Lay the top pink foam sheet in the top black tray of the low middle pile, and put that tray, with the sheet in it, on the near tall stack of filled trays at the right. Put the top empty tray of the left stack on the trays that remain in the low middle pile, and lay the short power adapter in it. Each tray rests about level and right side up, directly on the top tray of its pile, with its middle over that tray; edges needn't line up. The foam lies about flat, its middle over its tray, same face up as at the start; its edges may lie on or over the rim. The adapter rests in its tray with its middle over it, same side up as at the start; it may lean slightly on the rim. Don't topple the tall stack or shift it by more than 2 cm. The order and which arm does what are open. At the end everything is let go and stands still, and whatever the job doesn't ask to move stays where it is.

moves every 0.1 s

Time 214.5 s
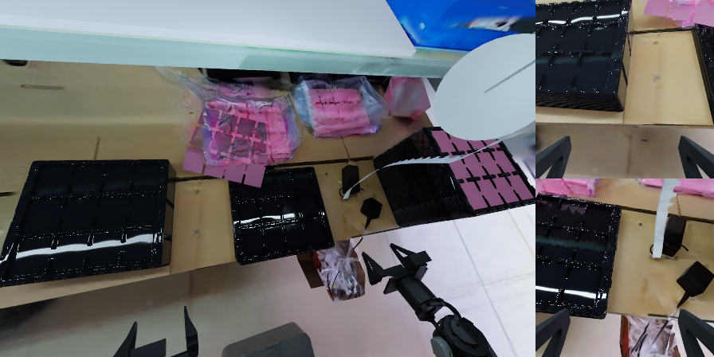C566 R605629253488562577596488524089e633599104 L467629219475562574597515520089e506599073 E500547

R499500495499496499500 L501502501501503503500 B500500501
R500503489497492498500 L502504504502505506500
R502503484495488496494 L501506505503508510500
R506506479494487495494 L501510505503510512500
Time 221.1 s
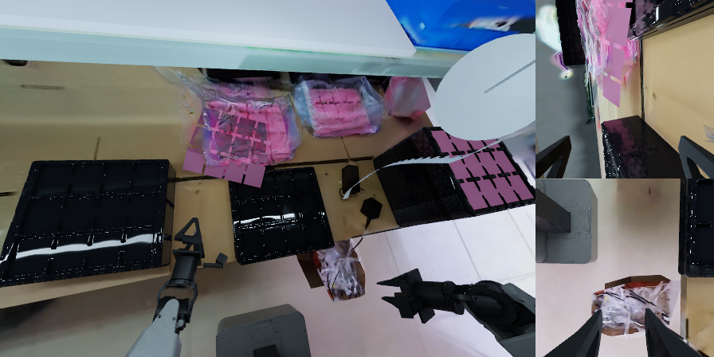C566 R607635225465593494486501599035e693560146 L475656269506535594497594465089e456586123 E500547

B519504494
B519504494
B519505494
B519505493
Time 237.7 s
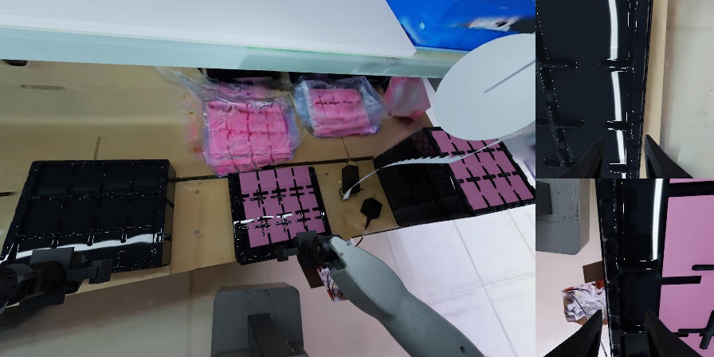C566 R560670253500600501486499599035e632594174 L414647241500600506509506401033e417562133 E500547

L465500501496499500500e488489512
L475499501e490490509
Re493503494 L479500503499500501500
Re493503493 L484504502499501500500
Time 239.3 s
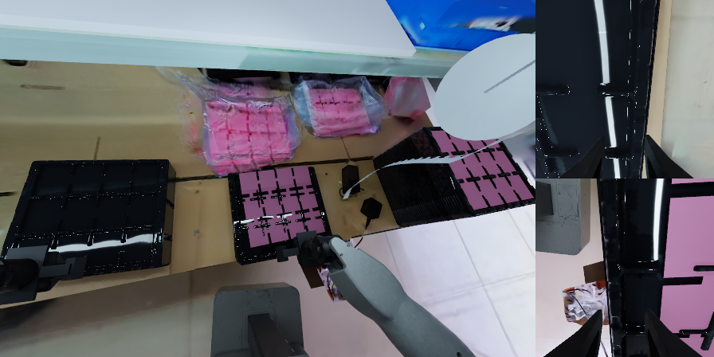C566 R560670253500600501486499599035e629595170 L399653240500600500510500401033e415561139 E500547

hold
hold
hold
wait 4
R501503496500499500500
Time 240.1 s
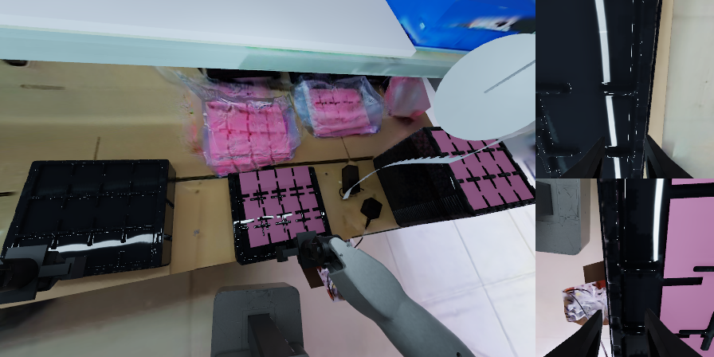C566 R560670253500600501485499599035e629595170 L399653240500600501510501401033e415561139 E500547

R502506492499498501500
R502512492
R502517494
R502517498
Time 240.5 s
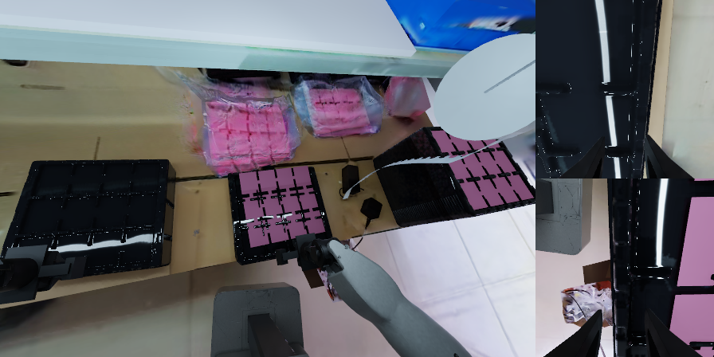C566 R561673251499600500483500599035e629596169 L399653240500600501510501401033e415561139 E500547

R499514498
R499511499
R499510499
R500507499500500500465
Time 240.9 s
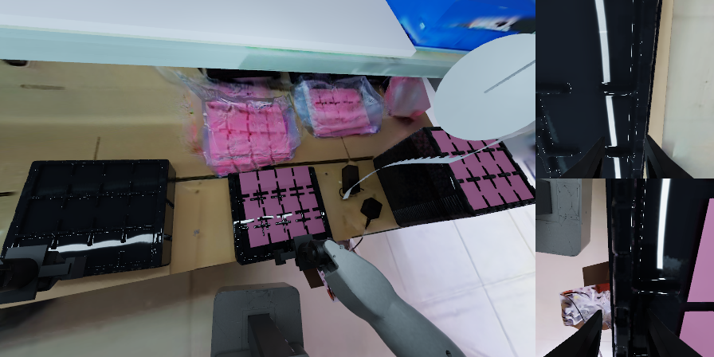C566 R560678251499600501483499599028e627596169 L399653240500600501510501401033e415561139 E500547

R500503499500500500465
R501502497499500500479
R501501496499500500488
R501500497500500500488
R501500498500500500488
R501496498
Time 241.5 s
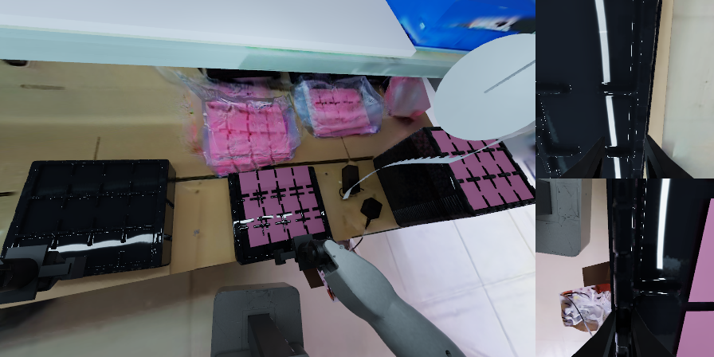C566 R560678251499600500483500599012e627596169 L399653240500600501510501401033e415561139 E500547

R501492498
R501487499
R501484501
R501480503
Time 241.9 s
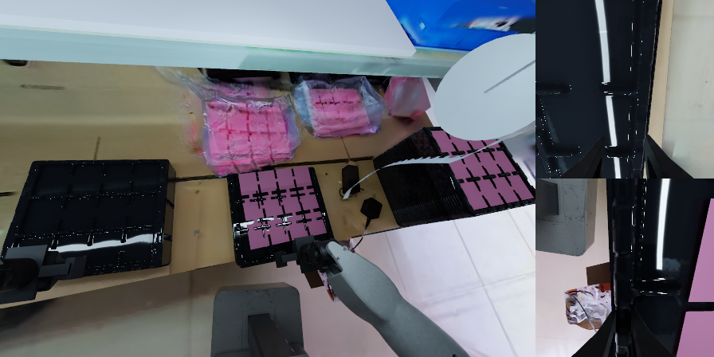C566 R560673249499600498483502598012e629596169 L399653240500600501510501401033e415561139 E500547

R501478503
R502480504
R502483503
R502491503
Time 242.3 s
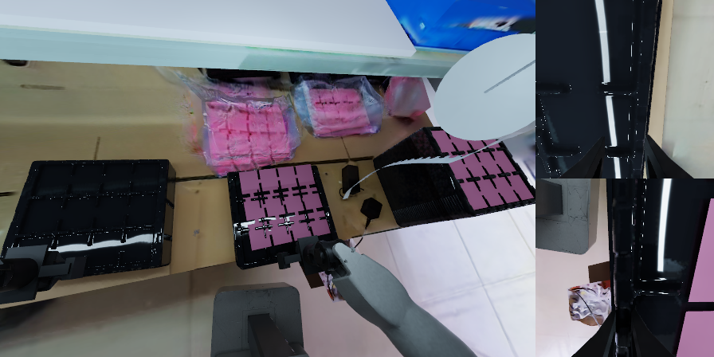C566 R560667248499600498483502599012e631595169 L399653240500600501510501401033e415561139 E500547

R501496503
R501499502
R501499502
R501499502
R501499503
R501499503
R501499502
R501499502
R501499502
R501499502
R500499502
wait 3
R503496495500499500490
R505493488500498500490
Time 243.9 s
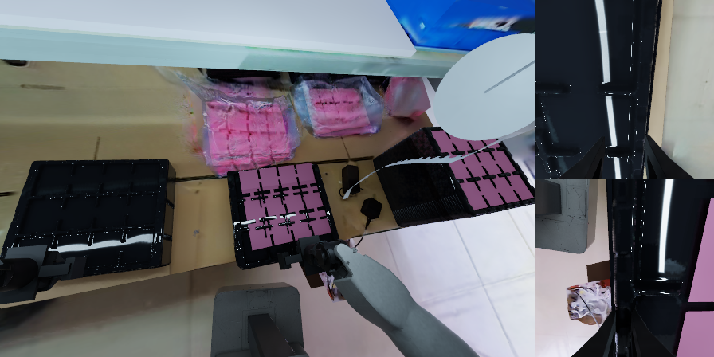C566 R561665248499600499482501598012e633594168 L399653240500600501510501401033e415561139 E500547

R510490476500497500490
R514489466500496500490
R518487455499495499490
R521485451499494499490
